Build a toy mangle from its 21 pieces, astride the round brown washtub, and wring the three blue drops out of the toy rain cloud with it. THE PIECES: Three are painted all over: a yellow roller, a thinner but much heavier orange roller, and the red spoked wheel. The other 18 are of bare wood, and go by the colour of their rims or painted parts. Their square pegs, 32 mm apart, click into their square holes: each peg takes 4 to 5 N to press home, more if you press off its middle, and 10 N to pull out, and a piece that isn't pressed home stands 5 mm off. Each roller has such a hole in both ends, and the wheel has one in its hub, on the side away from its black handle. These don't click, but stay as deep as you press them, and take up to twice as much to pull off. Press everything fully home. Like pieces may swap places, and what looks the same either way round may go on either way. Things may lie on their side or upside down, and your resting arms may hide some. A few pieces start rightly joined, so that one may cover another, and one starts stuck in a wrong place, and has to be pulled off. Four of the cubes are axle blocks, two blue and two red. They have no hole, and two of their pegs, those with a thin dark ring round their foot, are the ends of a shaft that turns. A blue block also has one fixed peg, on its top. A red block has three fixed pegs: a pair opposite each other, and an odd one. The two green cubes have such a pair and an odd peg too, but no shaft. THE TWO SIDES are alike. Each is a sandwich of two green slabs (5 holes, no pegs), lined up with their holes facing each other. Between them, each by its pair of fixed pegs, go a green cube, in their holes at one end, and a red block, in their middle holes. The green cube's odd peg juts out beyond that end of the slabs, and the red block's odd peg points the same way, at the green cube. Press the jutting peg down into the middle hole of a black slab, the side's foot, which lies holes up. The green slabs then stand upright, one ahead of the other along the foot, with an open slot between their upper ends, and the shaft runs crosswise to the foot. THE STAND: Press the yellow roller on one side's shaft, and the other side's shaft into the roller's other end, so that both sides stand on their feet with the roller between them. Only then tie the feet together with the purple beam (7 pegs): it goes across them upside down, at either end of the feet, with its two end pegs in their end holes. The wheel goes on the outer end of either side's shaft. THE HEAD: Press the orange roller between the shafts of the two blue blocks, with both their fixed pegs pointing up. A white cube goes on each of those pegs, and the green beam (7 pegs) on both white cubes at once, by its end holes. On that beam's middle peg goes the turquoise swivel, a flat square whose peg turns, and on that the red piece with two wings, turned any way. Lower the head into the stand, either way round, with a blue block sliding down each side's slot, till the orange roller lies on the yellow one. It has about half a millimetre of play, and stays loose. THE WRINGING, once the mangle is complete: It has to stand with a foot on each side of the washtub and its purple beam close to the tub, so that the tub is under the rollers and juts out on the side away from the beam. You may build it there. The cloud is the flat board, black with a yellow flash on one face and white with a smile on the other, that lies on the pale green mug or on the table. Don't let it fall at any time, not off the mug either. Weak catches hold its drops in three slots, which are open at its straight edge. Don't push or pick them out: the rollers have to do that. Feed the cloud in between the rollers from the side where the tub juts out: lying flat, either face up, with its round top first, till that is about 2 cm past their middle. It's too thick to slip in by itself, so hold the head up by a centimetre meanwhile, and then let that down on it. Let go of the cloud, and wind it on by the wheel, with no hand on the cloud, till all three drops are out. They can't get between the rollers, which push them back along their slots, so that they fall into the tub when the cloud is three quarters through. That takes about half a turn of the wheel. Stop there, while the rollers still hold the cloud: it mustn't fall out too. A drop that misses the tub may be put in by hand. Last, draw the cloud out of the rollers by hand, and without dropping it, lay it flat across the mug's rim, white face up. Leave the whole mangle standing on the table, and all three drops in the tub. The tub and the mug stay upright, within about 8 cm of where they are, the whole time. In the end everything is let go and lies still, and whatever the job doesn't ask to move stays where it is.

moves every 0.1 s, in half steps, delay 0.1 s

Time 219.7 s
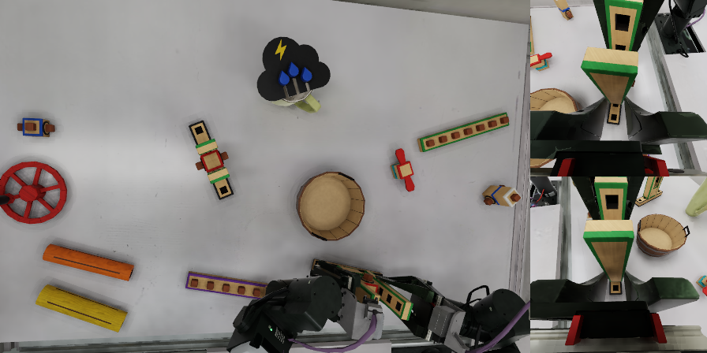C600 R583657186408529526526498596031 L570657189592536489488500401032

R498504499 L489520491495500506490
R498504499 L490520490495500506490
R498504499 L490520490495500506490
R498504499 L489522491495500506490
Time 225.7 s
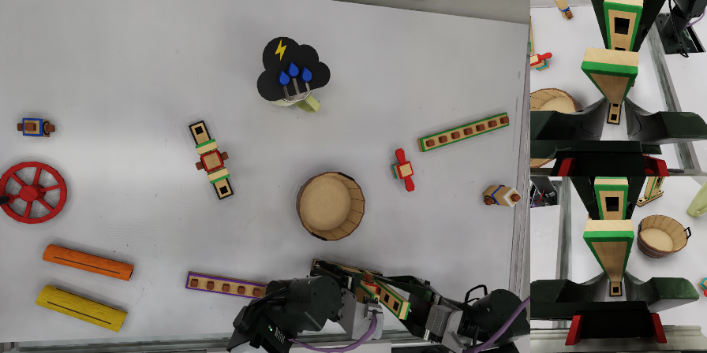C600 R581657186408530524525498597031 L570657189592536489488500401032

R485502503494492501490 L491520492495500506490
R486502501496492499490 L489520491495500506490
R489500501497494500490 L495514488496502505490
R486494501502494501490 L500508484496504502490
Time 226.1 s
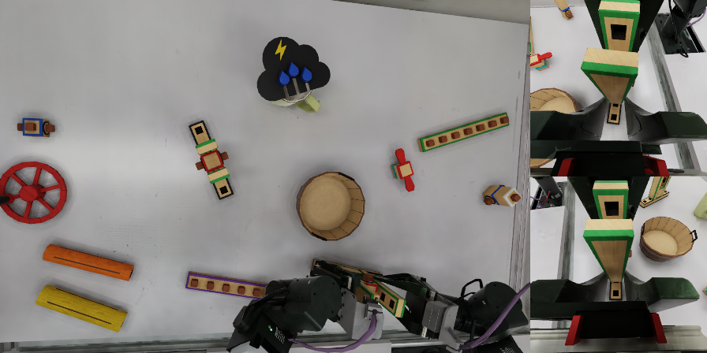C600 R580657186407530520521501598031 L570657189592536489488500401032

R484490500503492503490 L508500481500508497490
R482484500506490505490 L513490477501512493490
R477474499511486509490 L524476471505516488490
R472464500514482511490 L533462463507522482490
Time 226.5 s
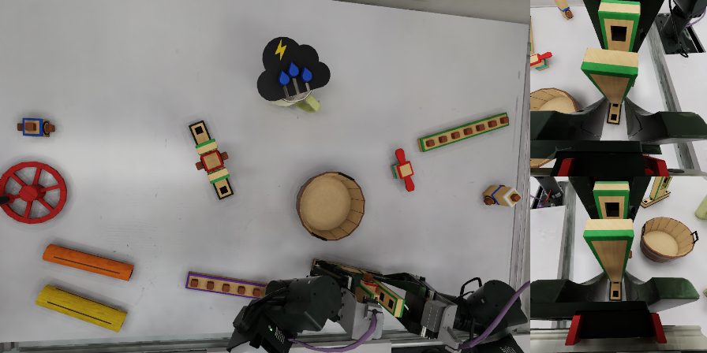C600 R579657186407530519520501598031 L570657189592536489488500401032

R470460499517480514490 L537454458508526478490
R468454497519480515490 L542448455509528476490
R470454499519480515490 L542448455509528476490
R470456499519480515490 L542448455509528476490
R477466499514484511490 L531464466507522482490
R483472502510488510490 L522474474503516487490
R486478501506492508490 L515484481502512491490
R487480503506492508490 L514486483501512493490
R490484502505494507490 L510494485501508496490
R492488504503496505490 L505500488498506499490
R493492502502498504490 L500504490497504500490
R495494503500498503490 L499508492496502502490
R496498502499500502490 L495512493496500505490
R499500502 L491518495495500506490
R500502503497502500490 L487522497495498506490
R500504503 L487522500495496506490
R500504503 L488522495495498506490
R500504503 L489520494495498506490
R500504503 L491520492495500506490
R500504503 L491520492495500506490
R500504503 L491520492495500506490
L491520492495500506490
R500504503 L491520492495500506490
R500504503 L491520492495500506490
R500504503 L491520492495500506490
R500504503 L491520492495500506490
L491520492495500506490
R500504503 L491520492495500506490
R500504503 L491520492495500506490
R497502500499504502490 L491520492495500506490
R494500498499506504490 L491520492495500506490
R493496499501506506490 L496514486496502505490
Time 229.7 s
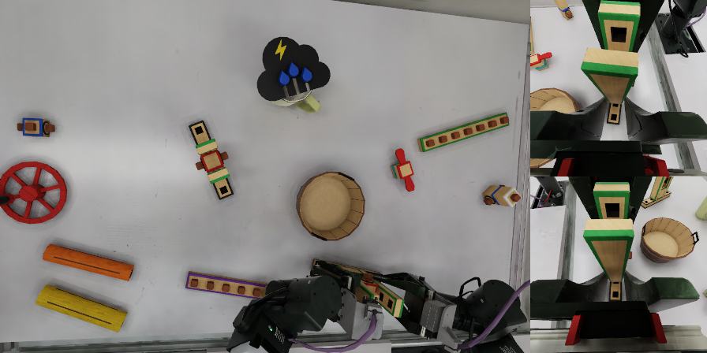C600 R579657186407530519520500598031 L570657189592536489488500401032

R490492500503502505490 L502508481497506500490
R486486499505498507490 L511498478500510497490
R483480499509492508490 L516488477501512493490
R477470497512488510490 L527472468504518485490
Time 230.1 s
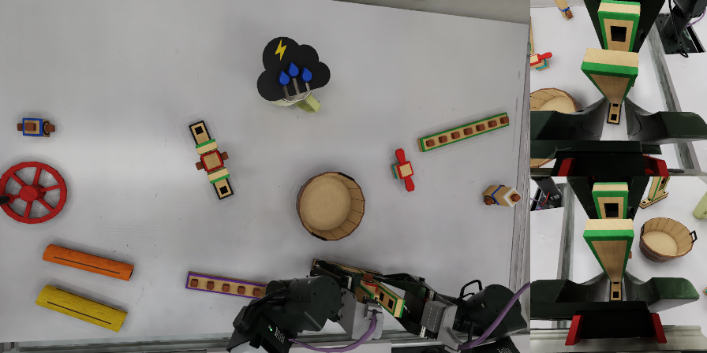C600 R579657186407529521522500597031 L570657189592536489488500401032

R473460496517484514490 L537456461506524479490
R473454496519482515490 L543448457509528476490
R470450496520480516490 L546440453510530472490
R470450496520480516490 L545440454510530472490
R470450496520480516490 L545442454510530472490
R470450496520480516490 L545442454510530472490
R470450496520480516490 L545442454510530472490
R476460498517486514490 L534458465506522479490
R482468500514490511490 L523472475504516485490
R486474501511492509490 L517482483503512490490
R486476501511492509490 L517482483502512491490
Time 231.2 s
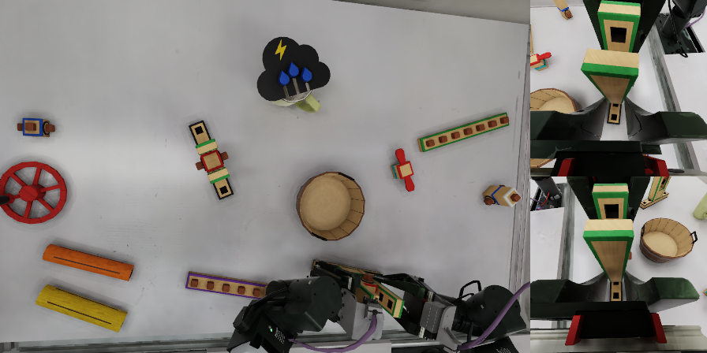C600 R579657186407529521522500598031 L570657189592536489488499401032

R489482501506496508490 L510490485502508494490
R493484502505496507490 L506498489500506497490
R493488502503498505490 L502502491498504499490
R496492502 L498508493497502500490
R496490502 L498508493
R496494502502500504490 L495512493497502503490
R499496502500502503490 L491516495496500505490
R500500503 L488520498495498506490
R502502501499504502490 L487522500496496507490
L488522498496498507490
L489520494495498506490
L489520494495498506490
L489520494495498506490
L489520494495498506490
L489520494495498506490
L489520494495498506490
L489520494495498506490
L489520494495500506490
L489520494495500506490
L489520494495498506490
L489520494495498506490
L489520494495500506490
L489520494495500506519
L489520494495500506519
L491518495495500506516
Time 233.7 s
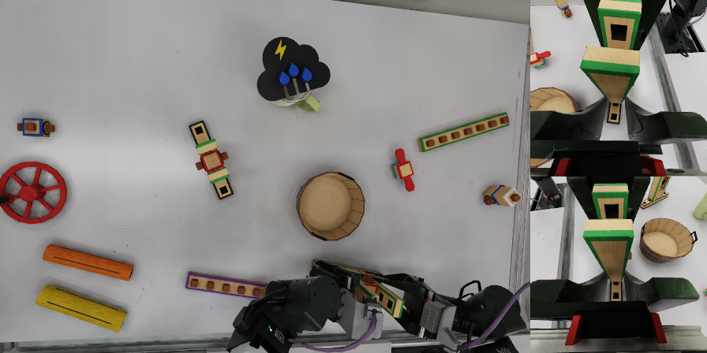C600 R579657186407529521522500598031 L568660188591540488489496401041

L511480509506502492500
L526452522515502481500
L528446523516502480500
L529446524518504478500
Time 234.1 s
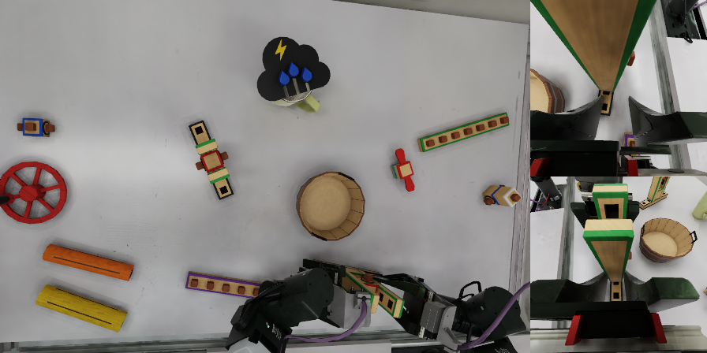C600 R579657186407528522523501597031 L564667185587547487491488401049

L529446521518504478500
L529446521518504478500
L529446521518504478500
L529446521518504478500
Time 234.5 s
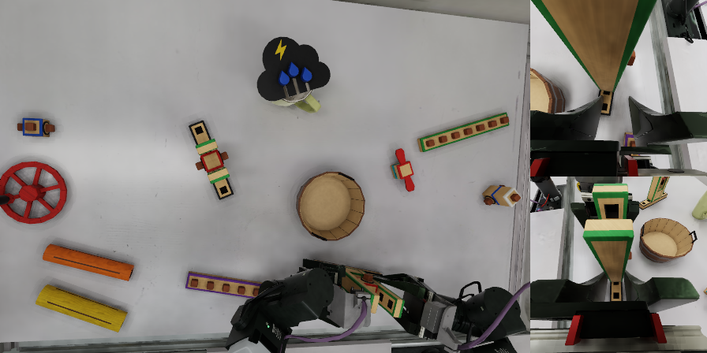C600 R579657186407528522523501597031 L564667185587547487491488401049

L515440525518504478500
L500434528516504480500
L477420538514500480500
L454412540511500480500
